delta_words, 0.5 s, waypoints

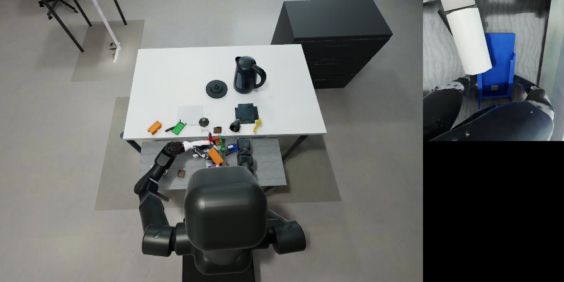R 148 1157 457, -7 99 13, -4 -13 99, 45, tips -1 93 169, -4 159 182, -10 98 117, -31 99 119, -48 100 120. L -4 957 334, 66 11 -74, 75 -2 66, 39, tips -7 107 159, -6 171 168, 8 110 110, 33 113 109, 41 114 111. Camera 1092, -1 92 40, 100 2 0

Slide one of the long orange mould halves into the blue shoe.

R right 10 up 13 near 11 tipright 1 close 45i500500500 L right 0 tipaway 0 close 39t500499500i500499500
